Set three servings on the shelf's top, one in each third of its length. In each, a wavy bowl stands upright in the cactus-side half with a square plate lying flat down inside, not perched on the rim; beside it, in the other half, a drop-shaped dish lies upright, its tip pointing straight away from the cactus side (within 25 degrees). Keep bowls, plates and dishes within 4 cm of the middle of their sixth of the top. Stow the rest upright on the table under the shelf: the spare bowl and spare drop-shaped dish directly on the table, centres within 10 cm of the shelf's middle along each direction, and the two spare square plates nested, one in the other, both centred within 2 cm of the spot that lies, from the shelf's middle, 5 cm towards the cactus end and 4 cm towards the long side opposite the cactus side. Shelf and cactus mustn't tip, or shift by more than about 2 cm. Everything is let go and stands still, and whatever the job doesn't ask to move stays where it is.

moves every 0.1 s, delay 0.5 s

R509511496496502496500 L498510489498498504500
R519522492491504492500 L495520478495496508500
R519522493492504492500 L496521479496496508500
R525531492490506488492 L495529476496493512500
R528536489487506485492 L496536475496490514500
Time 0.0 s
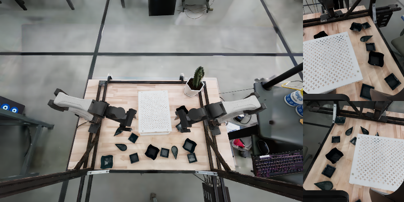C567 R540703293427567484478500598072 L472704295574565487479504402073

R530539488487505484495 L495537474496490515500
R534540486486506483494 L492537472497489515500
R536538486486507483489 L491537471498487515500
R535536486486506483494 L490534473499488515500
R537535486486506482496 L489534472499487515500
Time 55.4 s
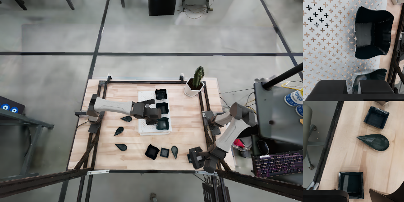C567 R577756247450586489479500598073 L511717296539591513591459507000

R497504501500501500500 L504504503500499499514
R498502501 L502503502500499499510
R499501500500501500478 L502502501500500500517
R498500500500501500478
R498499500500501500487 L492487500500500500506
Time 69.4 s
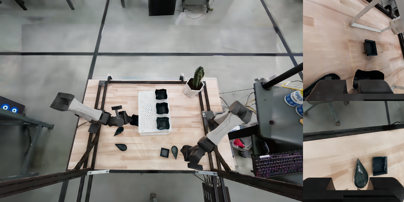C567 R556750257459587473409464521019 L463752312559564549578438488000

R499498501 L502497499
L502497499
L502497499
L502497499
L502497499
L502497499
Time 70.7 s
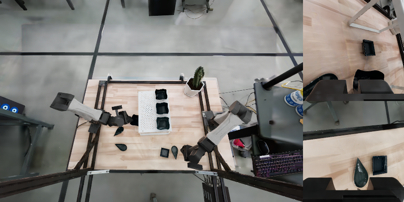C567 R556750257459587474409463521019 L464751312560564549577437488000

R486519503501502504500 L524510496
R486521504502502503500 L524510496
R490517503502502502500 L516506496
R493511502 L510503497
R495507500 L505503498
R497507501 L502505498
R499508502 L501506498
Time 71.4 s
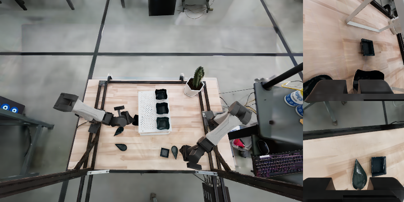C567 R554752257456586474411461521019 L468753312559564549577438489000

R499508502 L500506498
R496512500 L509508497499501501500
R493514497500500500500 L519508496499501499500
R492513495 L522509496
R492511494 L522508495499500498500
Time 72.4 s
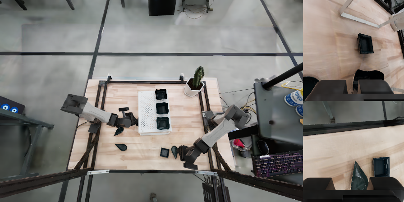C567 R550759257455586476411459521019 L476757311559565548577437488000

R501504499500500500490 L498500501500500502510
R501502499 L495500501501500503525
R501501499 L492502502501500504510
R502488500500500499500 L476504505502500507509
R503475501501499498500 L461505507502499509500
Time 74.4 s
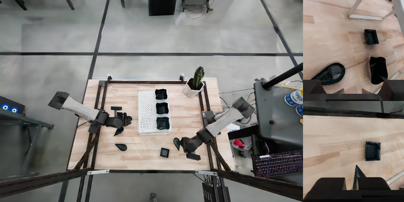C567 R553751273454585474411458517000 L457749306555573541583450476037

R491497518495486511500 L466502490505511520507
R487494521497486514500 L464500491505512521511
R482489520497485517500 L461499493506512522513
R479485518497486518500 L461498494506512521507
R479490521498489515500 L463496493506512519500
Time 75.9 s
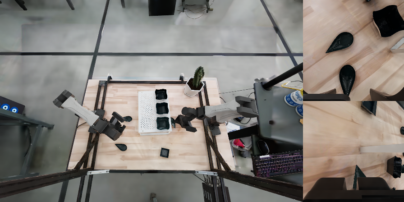C567 R546757312441574467421439503000 L438745289529591530580494440072

R489490501498496505500 L495513506502501503500
R488489502498497505500 L496515507
R487488501499497506500 L494515507502500503500
R487487498498497506500 L493512506502500503500
R487486497498497506500 L493510505502500503500
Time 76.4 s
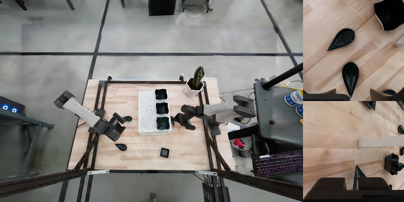C567 R544758316439572467423436501000 L436746289525592530577500436072

R488487496498497505500 L492509505502500503500
R489488496498497504500 L491509506502500503500
R490488496498497504500 L491508506502500503500
R490489497498498504500 L492507506502500503500
R493491498499498503500 L495503503
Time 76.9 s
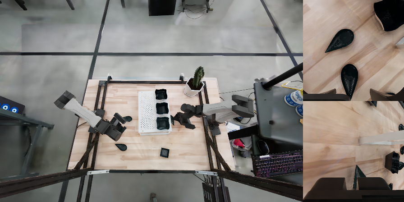C567 R544758318439572468424435500000 L437748289526592530577499436072

R497495499 L497501502
R499498500 L498501501
L498500501
hold
hold
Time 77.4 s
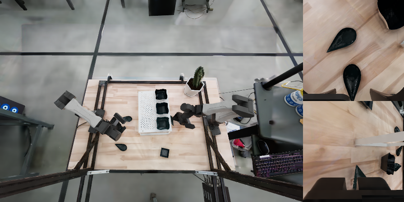C567 R542756317437570465426433499000 L435750290524592531577501436072

R490503500
R479505501501501499500
R475507500 L501509503499500501500
R476505501 L503517505498500502500
R485503500501503501500 L505521506
R492503501501504500500 L509518502497500500500
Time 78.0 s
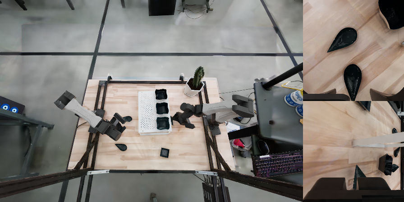C567 R541755317437569464427432499000 L435750290524592531577502436072

R497502502501504500500 L512510496496501497500
R499503502501504499500 L512504494496501496500
R500504502501503499500 L510501494497501496500
R500504502501503498500 L508500495498501497500
R492507502501503499500 L507500496498501498500
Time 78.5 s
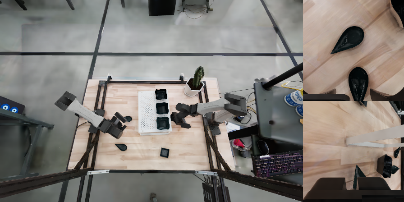C567 R534757317437569463427432498000 L434755294519593532578506437072

R483508501501502500500 L506500497
R478509501 L509505498498500497500
R477506501500500502500 L510510499499500497500
R482503501 L508513501
R487503501 L506513502
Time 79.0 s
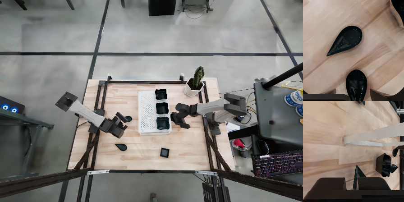C567 R533757317436569465427432499000 L435757293520593530577504437072

R492501500 L504509502
R496500499 L503507502
R500497499499500499514 L502504501500500500481
R503495498499500498510 L501502501500500500481
R503492498499500498524 L501500500500500500472
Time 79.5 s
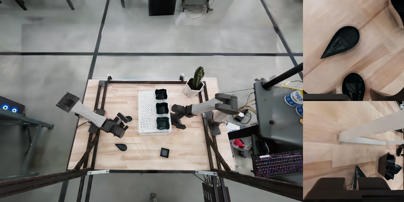C567 R527762317437569465426433500000 L437760293521593529577502437072

R507493498499499497511 L501497500500500500486
R523496498499499495509 L501497500500500500487
R539501497498498493500 L501497500500500500490
R542504497498498493500 L501497500500500500490
R551506494497497491500 L499485500500500501490
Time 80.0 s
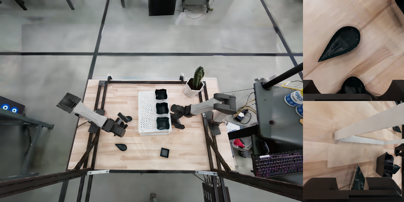C567 R525761318436568466427431500014 L438762294522593529577502437048

R556505493496497491500 L497474501501501501490
R559501492495497491500 L496464502501502502490
R549495479491498487500 L502454504500506502490
R538493466486498482500 L505450507499510503490
R529498467486499482500 L502461508500509504490
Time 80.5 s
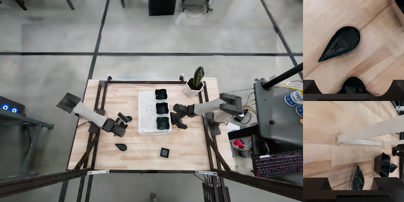C567 R530758317436569466427432500026 L437762294522593529577502436046

R530490462486500478509 L504462512500513505490
R535481461487503475509 L505460516500516507490
R539468456488504472519 L514454521499519507490
R542461457489505470511 L520451523499522506490
R544466461492507466519 L520456523500525506490
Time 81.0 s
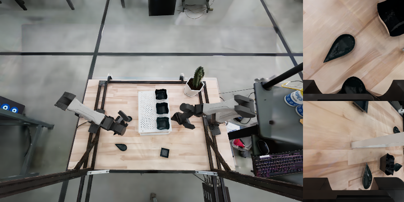C567 R542754314441572463422437504026 L440750295523594527574501433046

R548473464494508462510 L519459523501527505490
R542477464496509462520 L520460523502527504490
R536479465498509462512 L523460523502527503490
R521490469500509468512 L522466520502524502490
R508499473501508474500 L519473517502522502490
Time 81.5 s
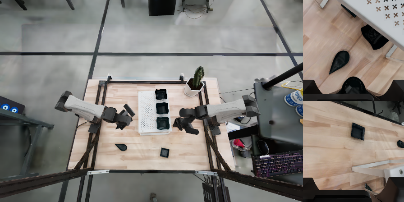C567 R546740297457576452411456510049 L449734302525594521563501422046

R499507476502507479500 L515478514502519502490
R501509486502505483500 L508484509502515503490
R494511488501504490500 L510485509502512502490
R488513489501503494500 L513486509502512502490
R478516485500502497500 L520484511502511501490
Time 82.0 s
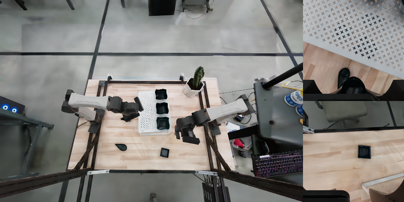C567 R549727279479583448402485516072 L463720312532594515540501408046

R478514486 L516487510501509501490
R474516486 L516490509501508500490
R472518486500500500500 L517493508501508501490
R468522484 L522493508501508500490
R475519487 L517494506501506500490
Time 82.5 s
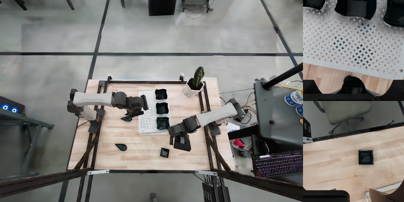C567 R543731271488585449402499521072 L471715317535593512524503403046

R481518489 L515496506501505501490
R485515491 L515497505501504500490
R484514490500500500500 L517498505501503500490
R486514491 L513499504
R491513493 L512498504500502500490
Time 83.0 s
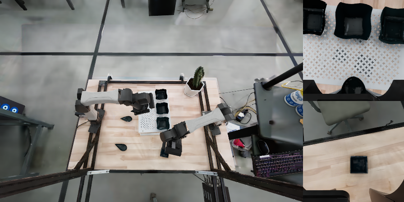C567 R533740266490586450402501521072 L481713321538592510515504401046

R496510494 L511497503
R498509495 L509497503
R499509495 L508498503501501500490
R500511496 L508499502
R501513497 L508499503501501500490
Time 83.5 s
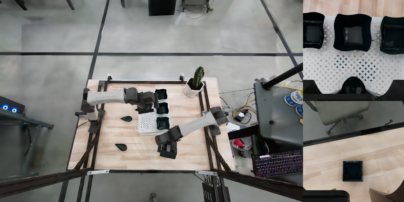C567 R527746262491586450402501521072 L487714323538592509511505401046

R502513498 L508498503
R503511499 L505497502
R505510501501500497500 L503496502
R506509502501500497500 L502495502
R506509502501500497500 L502495501
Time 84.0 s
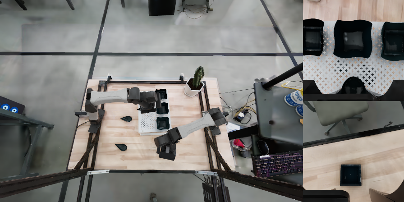C567 R526748260489585449402500521072 L491714324539592508510505401046

R506509502501500497500 L502495501
R506509502501500497500 L501496501
R506508502501500497500 L499499501
R505505501 L497501500
R503503501 L496502500
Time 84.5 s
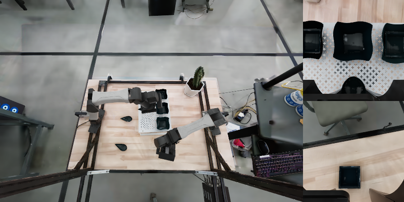C567 R525749259489585449402499521072 L492715324539592509509505401046

R502501500 L496501500
R502500500 L498500500
hold
hold
hold
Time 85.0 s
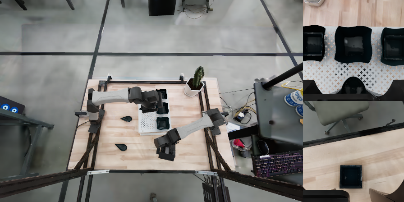C567 R526751259490586450402501521072 L493714324540591509509505401046

hold
R502508497501500500500
R502517493502501500500
R502521492
R498520492502501501500
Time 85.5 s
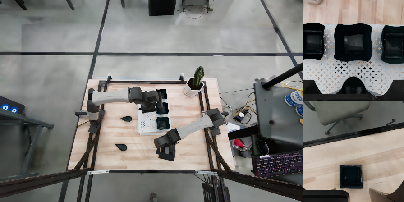C567 R526751259490586450402501521072 L492714324539592509509505401046

R493511495501501503500
R490502497500501504500
R490498498500501504500
R491498499500501504500
R492498499500501504500
R492498499499501503500
R492501495499500503500
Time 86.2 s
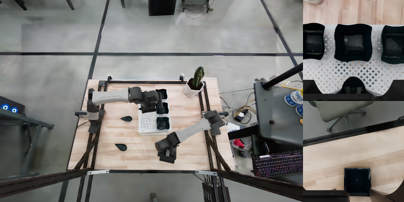C567 R529758257494588452402504521072 L492714324539592509509505401046

R492505492498500503500
R494508491498500503500 L502508501499501501490
R496509492 L503516502498502502490
R498508494 L504521503497502502490
R499507496 L504523504497502502490
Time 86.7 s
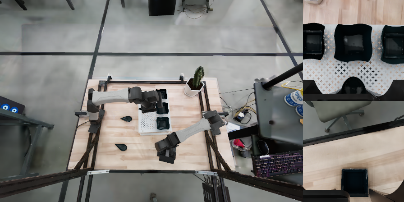C567 R528758257492588453402502521072 L492714324539592509509505401046

R500506498 L504521502497502502490
R501504499 L505518500497503501490
R502503500501500499479 L505513499498503500490
R502503501501500499479 L504509499498502499490
R502503501501500499487 L503507499
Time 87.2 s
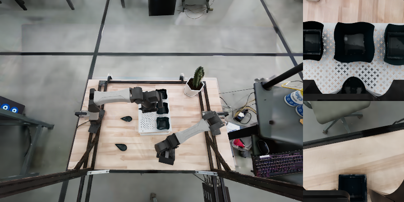C567 R526760254489587451402500521072 L492716325537593508509505401046

R502503501500500499493 L503507499
R504488502501500498493 L503507499
R506473503501500498493 L502507499
R507464504 L502506499
R506450503501501497490 L502503499499501499520
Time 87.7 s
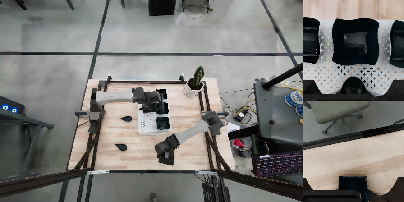C567 R526761254489586451402499521058 L493720326535593507508504400046

R503438501501502499490 L502499499500501499520
R501434500 L501499500500501499516
R504432500500504501490
R509432502500505500490
R510431502501507499504
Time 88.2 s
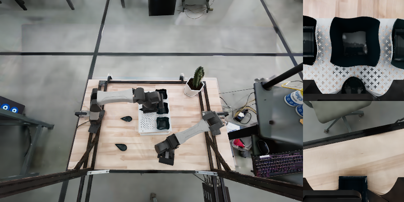C567 R527760254492588452402502522058 L493722325535594505508503400047

R510442503500506499500
R507436517500512500490 L495484500500499501500
R504430533500519500490 L490470499500499503500
R502429541500523501490 L484464498500499500500
R499430546499524503504 L478466498501499497500
